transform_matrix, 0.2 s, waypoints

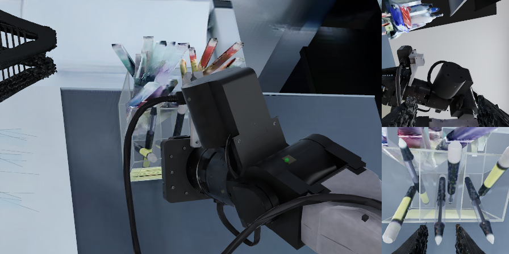R 293 -203 101, 52 5 -85, 9 -100 -1, 26. L 310 -29 280, 12 -99 5, -18 2 98, 52. Camera -8 -2 717, 47 -29 -83, -14 -96 26
right matrix: 0.848 0.086 0.523 0.293 0.069 -0.996 0.051 -0.203 0.526 -0.007 -0.851 0.101; gripper: 0.026
left matrix: 0.977 -0.177 0.118 0.310 0.124 0.024 -0.992 -0.029 0.173 0.984 0.045 0.280; gripper: 0.052

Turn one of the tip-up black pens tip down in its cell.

right matrix: 0.832 0.082 0.549 0.304 0.059 -0.996 0.060 -0.200 0.552 -0.018 -0.834 0.102; gripper: 0.000
left matrix: 0.977 -0.176 0.122 0.310 0.127 0.022 -0.992 -0.029 0.172 0.984 0.044 0.280
